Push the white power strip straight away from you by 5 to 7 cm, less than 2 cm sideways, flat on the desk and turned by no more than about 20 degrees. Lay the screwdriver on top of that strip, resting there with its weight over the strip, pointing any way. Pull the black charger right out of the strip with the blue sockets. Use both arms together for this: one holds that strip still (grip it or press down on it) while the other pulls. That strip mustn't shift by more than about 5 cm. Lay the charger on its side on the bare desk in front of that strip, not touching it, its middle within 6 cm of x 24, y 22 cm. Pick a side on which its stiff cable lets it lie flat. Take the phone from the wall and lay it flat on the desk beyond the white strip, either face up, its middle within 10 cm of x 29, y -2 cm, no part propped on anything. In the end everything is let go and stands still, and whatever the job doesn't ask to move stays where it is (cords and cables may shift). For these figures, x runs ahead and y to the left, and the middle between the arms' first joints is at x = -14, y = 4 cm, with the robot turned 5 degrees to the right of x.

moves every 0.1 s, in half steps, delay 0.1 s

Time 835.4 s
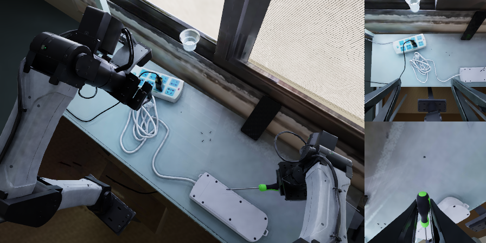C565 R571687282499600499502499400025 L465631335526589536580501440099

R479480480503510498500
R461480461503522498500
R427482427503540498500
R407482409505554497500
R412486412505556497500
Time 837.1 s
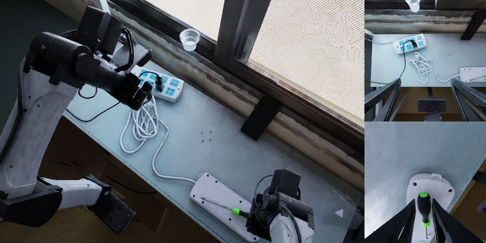C565 R549692261500600501461501408041 L465631335526589536580501440099

R498508494
R498508494
R497508492
R497482492
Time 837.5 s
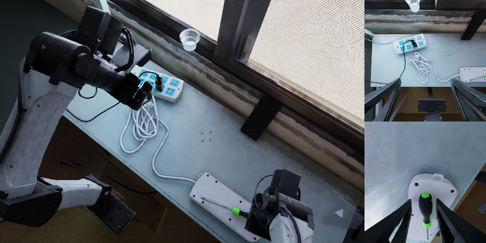C565 R549693261500600502461502408048 L465631335526589536580501440099

R496458491
R490424490496490498500
R483400490499480496500
R469418483500462490508
R459450470498448487508
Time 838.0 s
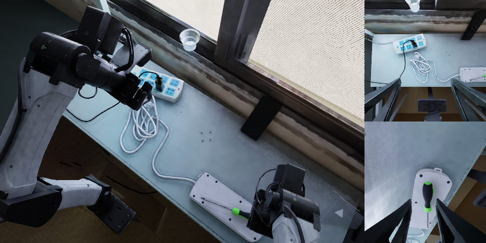C565 R548682263502600505465505406050 L465631335526589536580501440099

R456484465493440483512
R459502465492436481508
R464510469493434480511
R467510474497434478507
